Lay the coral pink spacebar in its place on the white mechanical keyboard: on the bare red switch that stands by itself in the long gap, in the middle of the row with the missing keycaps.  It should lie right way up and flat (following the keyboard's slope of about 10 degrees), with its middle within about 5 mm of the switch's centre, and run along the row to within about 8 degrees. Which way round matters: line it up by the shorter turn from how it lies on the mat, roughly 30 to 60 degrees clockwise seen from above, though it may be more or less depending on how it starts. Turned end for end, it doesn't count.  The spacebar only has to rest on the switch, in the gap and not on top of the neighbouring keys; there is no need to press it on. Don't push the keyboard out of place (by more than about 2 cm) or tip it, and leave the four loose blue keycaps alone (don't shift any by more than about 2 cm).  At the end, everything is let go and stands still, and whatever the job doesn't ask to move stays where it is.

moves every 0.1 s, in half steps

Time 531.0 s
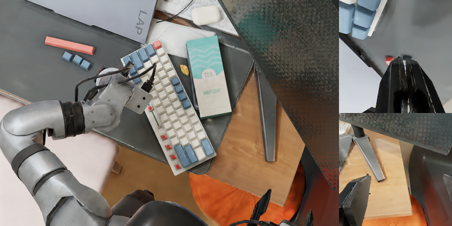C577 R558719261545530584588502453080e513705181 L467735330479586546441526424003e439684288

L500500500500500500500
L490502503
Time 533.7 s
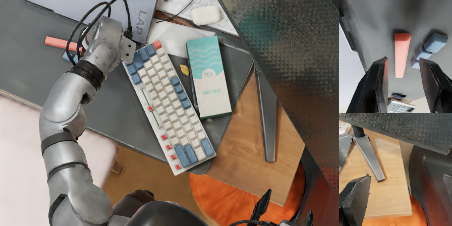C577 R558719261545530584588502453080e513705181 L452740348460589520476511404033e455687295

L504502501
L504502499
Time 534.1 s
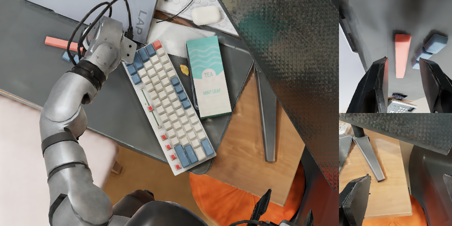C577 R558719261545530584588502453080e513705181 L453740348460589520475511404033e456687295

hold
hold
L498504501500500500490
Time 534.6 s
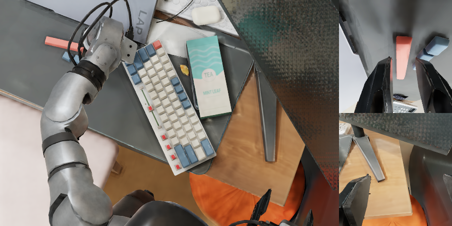C577 R558719261545530584588502453080e513705181 L453741349460589521475511404024e456688295

L492522502
L490520503
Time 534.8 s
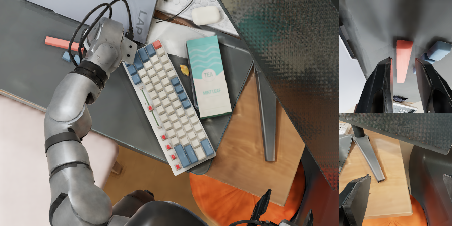C577 R558719261545530584588502453080e513705181 L452743349460589520475511404024e458688296

L489518504
L492512502
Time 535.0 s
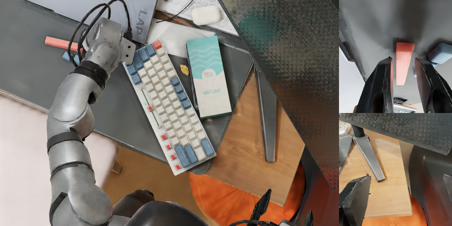C577 R558719261545530584588502453080e513705181 L452744349460589520476511404024e459689296

L494510500
L496506501500500500483
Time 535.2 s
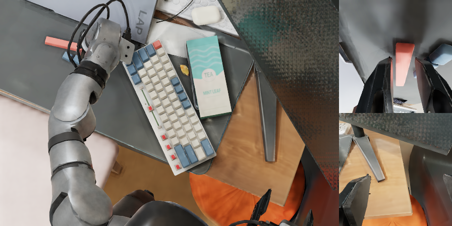C577 R558719261545530584588502453080e513705181 L451744349460589520476511404020e459689296

L498504501500500500483
L500502500500500500492
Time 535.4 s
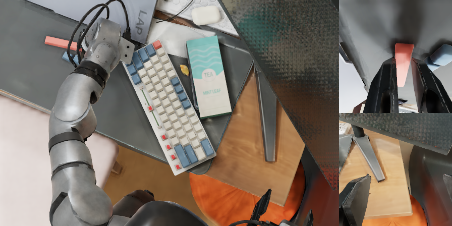C577 R558719261545530584588502453080e513705181 L451745350460589520476511404016e459689296

L501502497498502501492
L499502498498500501492
hold
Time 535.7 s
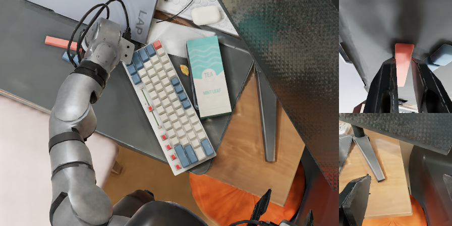C577 R558719261545530584588502453080e513705181 L451745350460589520476511404016e459689296

hold
hold
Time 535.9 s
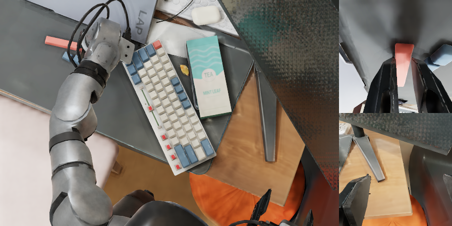C577 R558719261545530584588502453080e513705181 L451745350460589520476511404016e460689296

hold
L501488497
L503474495500502500490
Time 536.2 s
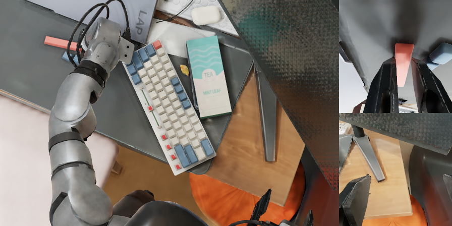C577 R558719261545530584588502453080e513705181 L451744349460589520476510404016e458689296

L519454479501516497490
L535440464505530496490
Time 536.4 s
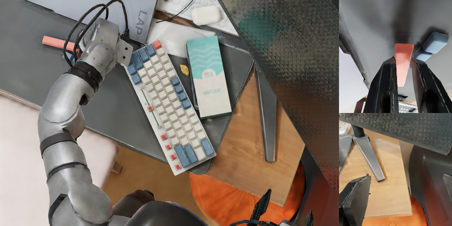C577 R558719261545530584588502453080e513705181 L450740347459589521471510405016e453687294

L570446436506546492490
L599458414507556487490
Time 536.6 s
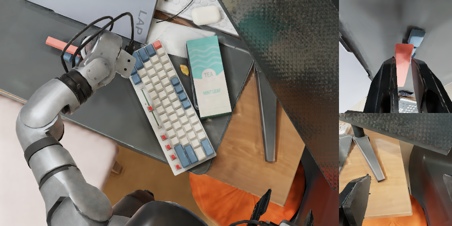C577 R558719261545530584588502453080e513705181 L455737340464589527458510410016e445684292

L607472401508560487490
L607478401510560486490
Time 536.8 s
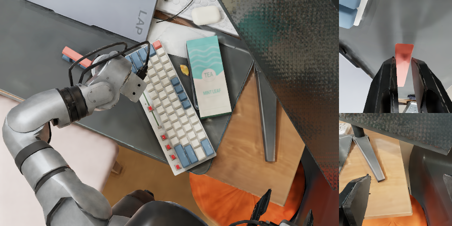C577 R558719261545530584588502453080e513705181 L464735331472590532443511419016e441683290

L601482403513558488490
L594488401512558490490
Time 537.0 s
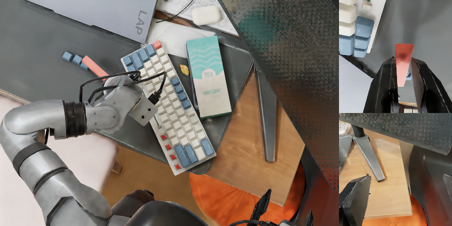C577 R558719261545530584588502453080e513705181 L472735322481590539430515430016e440684289

L585492410512552490490e512516505
L576496417510548491490e521522506
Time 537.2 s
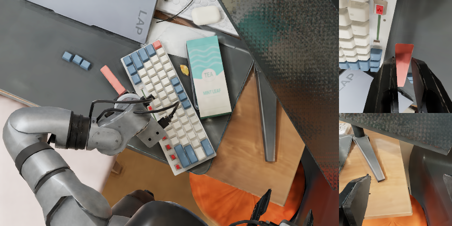C577 R558719261545530584588502453080e513705181 L480734314490590543420518443016e441686289

L558498431508538493490
L546502439505532494490
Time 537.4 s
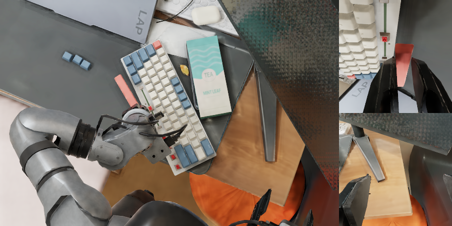C577 R558719261545530584588502453080e513705181 L485735308496589545414520453016e443688289

L532496463505522496490
L524496476505514496490
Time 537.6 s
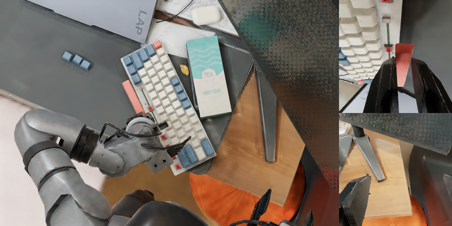C577 R558719261545530584588502453080e513705181 L487735305499589546411521458016e445690290

L513496489503508497490
L506496494
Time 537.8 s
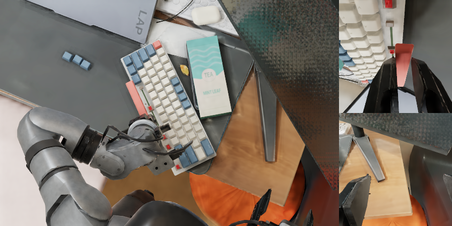C577 R558719261545530584588502453080e513705181 L488735304500588547411521461016e446690290

L503498495
L503496497
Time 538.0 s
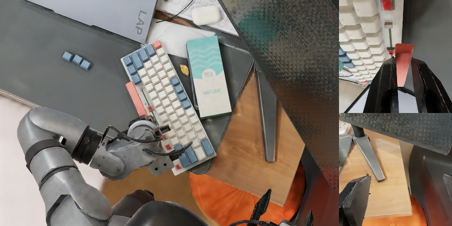C577 R558719261545530584588502453080e513705181 L488735304500588547410521461016e446690290

L503496497
L504496499
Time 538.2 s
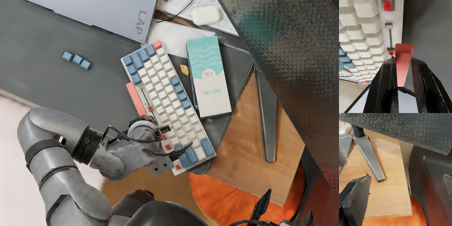C577 R558719261545530584588502453080e513705181 L488735303500588547410521461016e446690290

L502496499
hold
